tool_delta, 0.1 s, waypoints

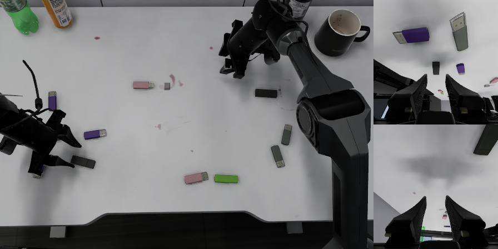R 113 806 490, -33 94 7, -1 7 -100, 42. L -246 805 244, 48 87 -13, 24 1 97, 42. Camera 852, 2 93 37, 100 -2 0

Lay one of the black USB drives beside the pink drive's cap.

R491497489501497499501 L503499509500500500501
